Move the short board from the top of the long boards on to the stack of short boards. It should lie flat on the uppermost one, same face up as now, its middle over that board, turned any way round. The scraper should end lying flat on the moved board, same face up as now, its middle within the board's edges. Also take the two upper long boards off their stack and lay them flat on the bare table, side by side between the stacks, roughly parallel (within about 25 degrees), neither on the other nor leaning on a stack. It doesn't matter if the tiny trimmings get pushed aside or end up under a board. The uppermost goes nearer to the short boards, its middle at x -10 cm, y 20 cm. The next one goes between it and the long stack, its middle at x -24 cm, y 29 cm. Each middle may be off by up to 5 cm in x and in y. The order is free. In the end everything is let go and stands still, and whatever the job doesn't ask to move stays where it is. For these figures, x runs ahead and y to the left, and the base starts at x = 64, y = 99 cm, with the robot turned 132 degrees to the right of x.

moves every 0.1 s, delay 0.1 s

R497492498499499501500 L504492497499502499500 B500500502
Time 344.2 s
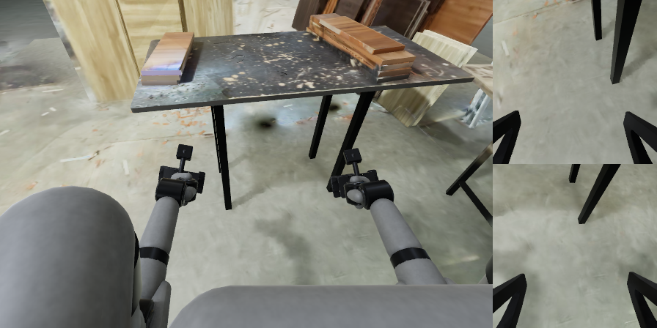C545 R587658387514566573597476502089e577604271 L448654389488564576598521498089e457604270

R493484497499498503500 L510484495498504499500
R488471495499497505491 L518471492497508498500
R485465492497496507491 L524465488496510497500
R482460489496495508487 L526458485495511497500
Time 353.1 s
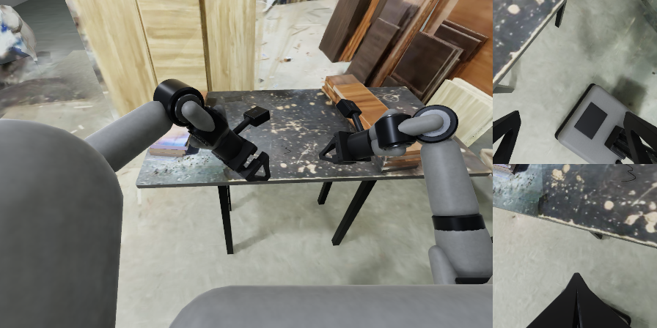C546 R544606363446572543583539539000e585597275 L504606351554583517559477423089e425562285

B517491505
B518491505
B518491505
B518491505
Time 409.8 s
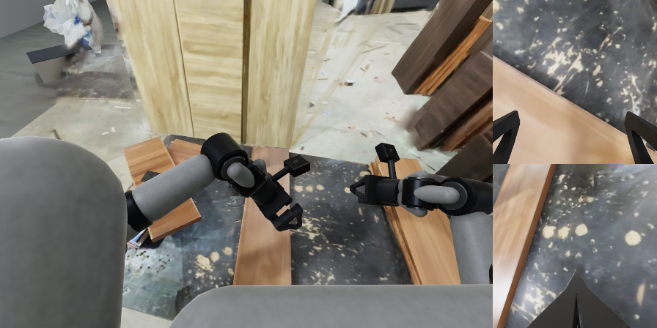C546 R569628352462568562592535516000e585606245 L525626330556582503539477411091e434579281

R530499507 L519501497500501501500
R538497509 L527498495
R521496507 L518500494499502500500
R521498503500500501500 L519501494
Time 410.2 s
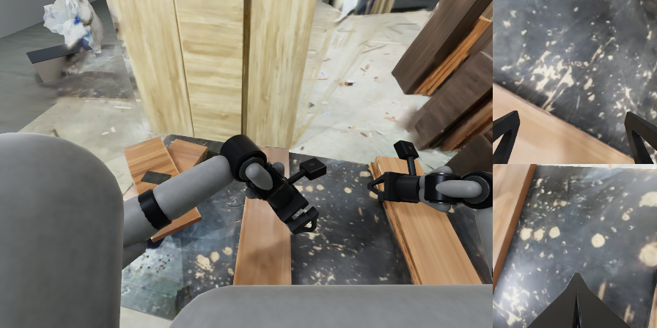C546 R581628354463570562593535516000e593601246 L533626329556583504538478410091e440581285

R527498501 L523503493499502501500
R539499501499500501500e525479499 L532500492e523505510
R522500501e519484500 L520501494e514500508
R522499496 L521500496500502500500
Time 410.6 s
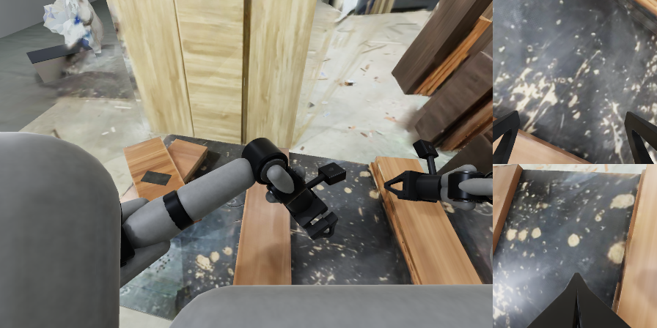C546 R593629354463570561592536515000e600596245 L542628326555583501536477410091e447583287

R525498492500499501500 L529499496
R536501488 L537499492501502499500
R521503491 L525499494
R518503487498499501500 L522502493499502501500
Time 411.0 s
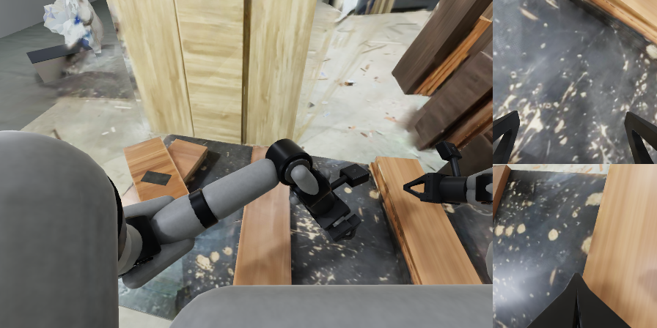C546 R604628351462570561592536515000e605591242 L554627324557582500534477409091e456585290

R523501482 L527504494e526501507
R531502479499501501500 L536502491500502501500
R517504485 L526498492
R514505482 L526496495501502499500
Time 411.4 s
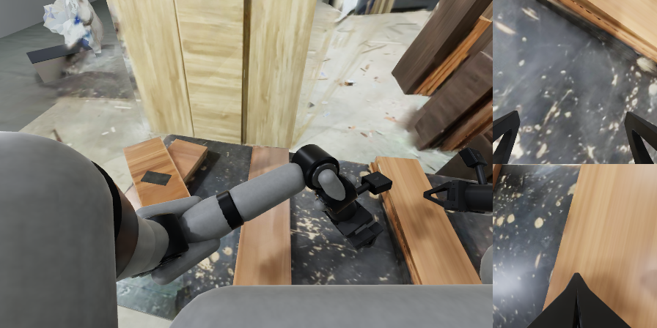C546 R614628345462570560592537514000e608588237 L564628321555583498532477408091e466586292

R519501477499499501500 L530501493500502500500
R524502473 L536501492500502500500
R515505481 L526498495
R515506480498500501500 L526499495501502499500
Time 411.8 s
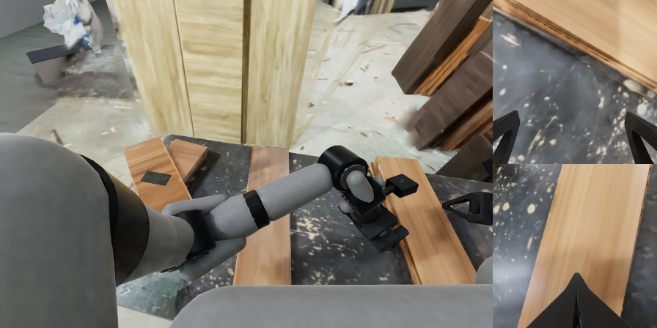C546 R621628337461570559591539514000e609585231 L575628319555583497530476407091e476586293

R520503476498499501500 L530502494
R526503473 L535501491500502500500
R514505481 L526496494
R509512486 L518506496501501499500
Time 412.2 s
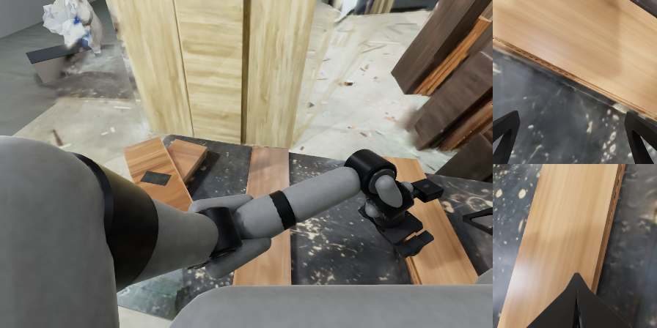C546 R629629328460571558591540513000e609583226 L586629317555583496528477407091e485584294

R509515489499499501500e495506497 L514515497
R510517488e494507499 L511518495499502500500
R506513492 L510512496
R504507496 L509505498
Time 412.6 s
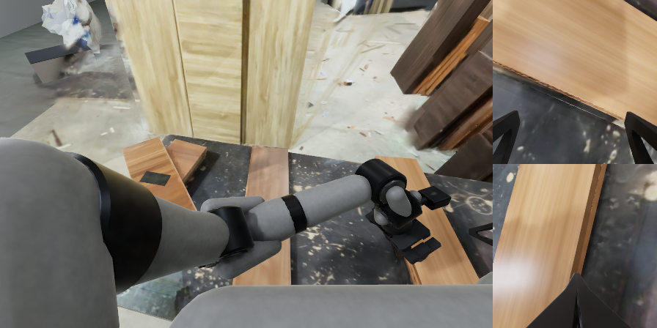C546 R633635323460572556591540513000e608584225 L591634316555583496527477406091e489584293

R502508497 L506505498
R500510498 L503508499e504505495
R500510498 L501509498e503506494
R500508499e494508502 L501508497
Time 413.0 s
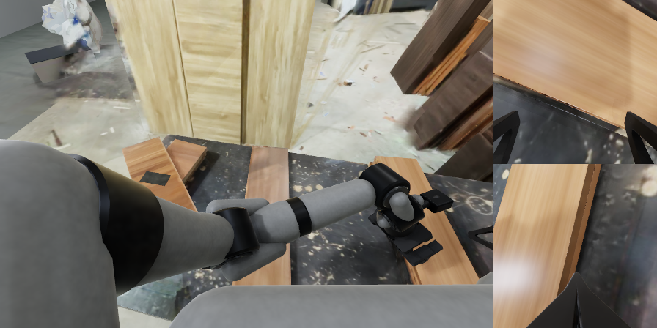C546 R633637323459572557590540514000e607585225 L593637316556583496526478406091e491584293

R501508499e493509503 L500508498
R499506501 L501508499
R499503502 L501505499
L500503498
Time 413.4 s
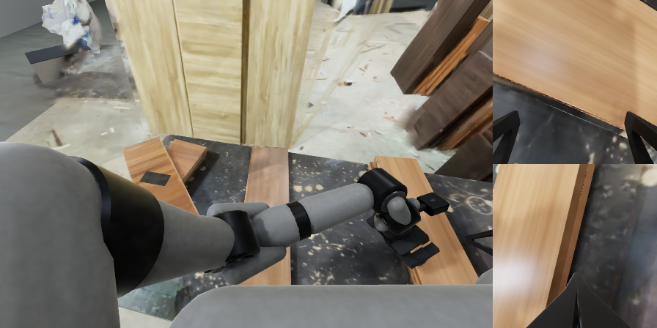C546 R633641322460572556591540513000e606587225 L593640316556583496527477406091e491585292

L501500498
L501500498
L501500498
L501500498
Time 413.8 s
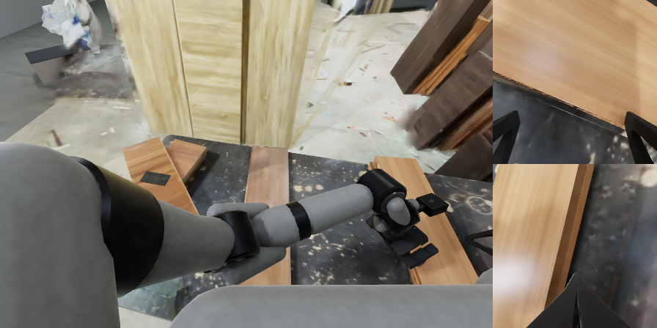C546 R633641322460572557591540513000e606587225 L593640316555583496527477406091e491585292

hold
hold
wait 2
R496500500 L505500499
R492500500 L510500498
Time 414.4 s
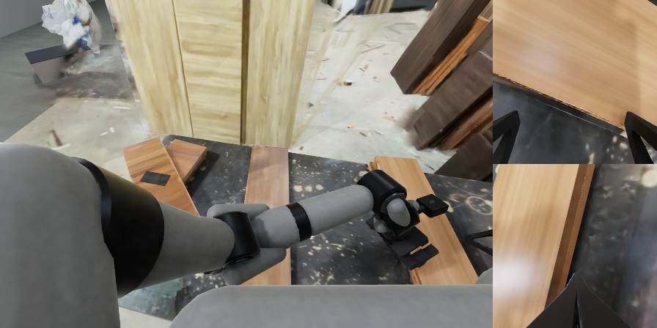C546 R633641322459572557590540514000e606588225 L593640315555583496527477406091e492585292

R488500501 L513500498
R488500501 L513499498
R487501500 L513497498
R486502499499500502500 L512495497500500499500
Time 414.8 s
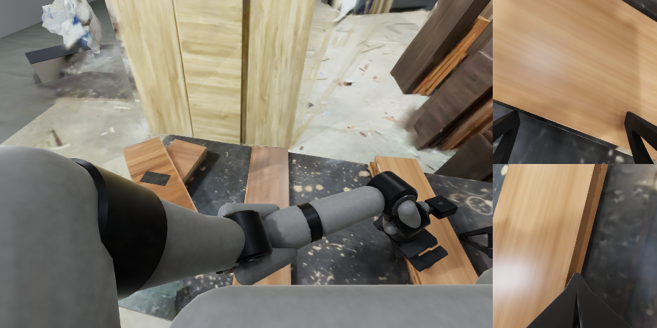C546 R630640324459571557591540515000e604589225 L598640315555583496526477406091e496584291

R483502499499499504500 L513490496500501497500
R477502499499497507500e494506501 L516484493499502494500
R473501501500495508500e494507501 L520480492499502493500
R470499503501494509500 L524475492499502491500
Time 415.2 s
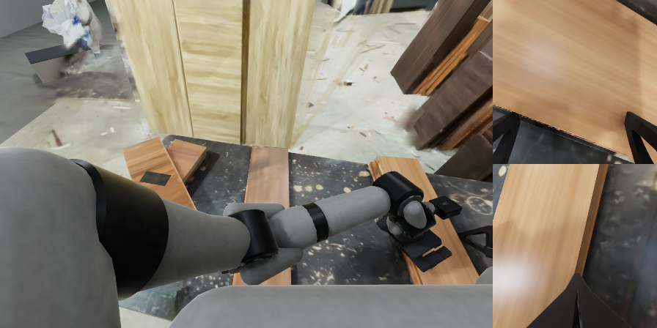C546 R629640324461572558591539513000e603590225 L599641315555584496527478406091e498583291

R470490503501494509500 L523467492499502491500
R470482502501494508500 L522459491499502492500
R467468506502494508500 L518446494499502491500
R464459511502494507500 L516437497499502489500
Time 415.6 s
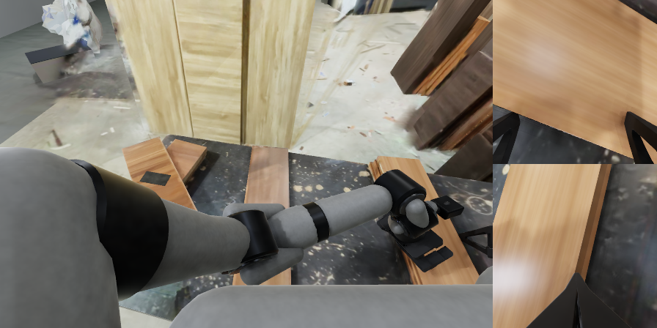C546 R629638323461573556591540512000e603591225 L598638314554584496527479406091e497583291

R452470517503493507500 L505450502499501489500
R441484521503492508500 L495465506500500490500
R434494519502492510500 L489476505499500491500
R448493512502493509500 L502476498498501491500
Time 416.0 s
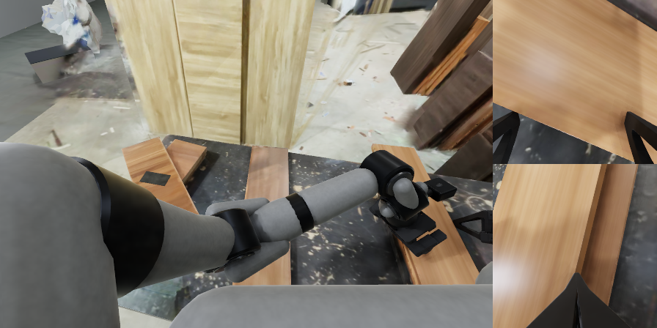C546 R621631327461573556591539513000e602592227 L590630319556583498529478407091e490585292

R448490512503493509500 L503474498498501491500
R442491514502493508500 L498473498499501490500
R433492516502492509500 L490477500499501491500
R445490511503492509500 L502477496498502492500
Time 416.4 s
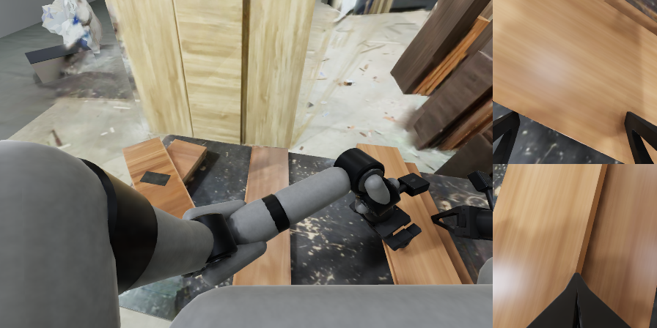C546 R610632331461573556591539513000e598595229 L580631323556583500533478408091e482587292

R445489509503492509500 L503476494498502492500
R440491509503493509500 L498475493498502492500
R431492509503492510500 L490478494497501493500
R444490506502492509500e495504503 L503478492498502492500
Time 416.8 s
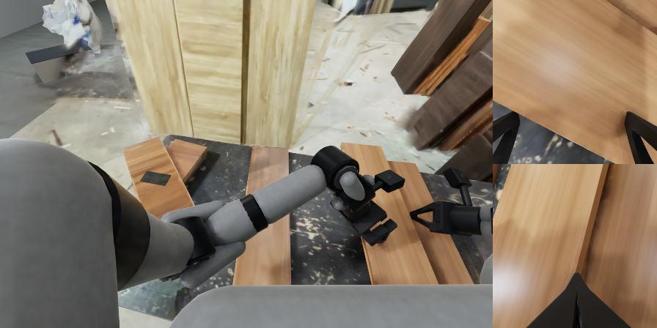C546 R599633334460573556591539513000e594599231 L570632326554584502536479409091e474588291

R445488505502492509500e497503503 L504478491498502492500
R438490504503491509500 L498477490497501493500
R430491503503491509500 L490480491497500495500
R445490500502492509500 L505481489497502493500e491497501
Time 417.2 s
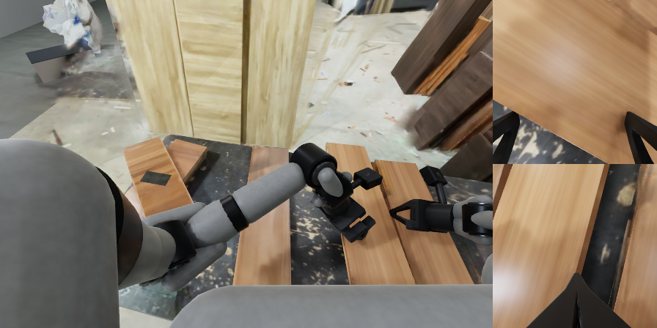C546 R587634336459572556591539515000e591602232 L559633328551586503541480411091e466589290

R446491499502493509500 L506483487497502493500e492496501
R440493500503493509500e492504499 L501484486496502494500
R434494499503492510500e493503497 L495486487496501495500
R443505497502492510500 L506497488497502493500
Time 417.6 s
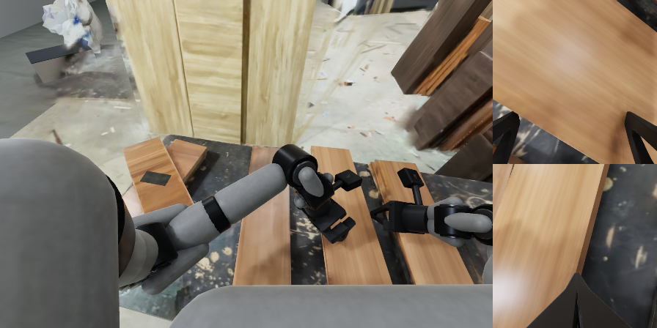C546 R576636336459572556591539515000e587605232 L548635328546589503545480413091e460589289

R452515496502493510500 L516508487497502491500
R461508496501493510500 L524500486497503490500
R465503495501493510500e506496496 L529494486497504490500
R469503499502494509500e508495498 L534493490499504489500
